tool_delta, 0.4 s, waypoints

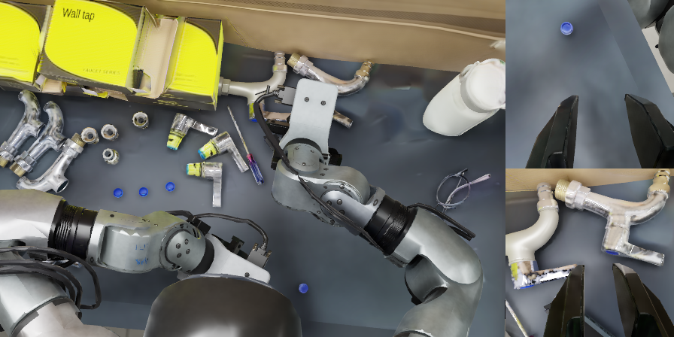R 73 890 207, 12 77 62, 97 3 -23, 20. L -15 892 -13, 48 83 -29, -49 -3 -87, 34. Camera 943, 0 99 15, 100 0 0

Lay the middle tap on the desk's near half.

R526514520482486517500 L555468537498507506499
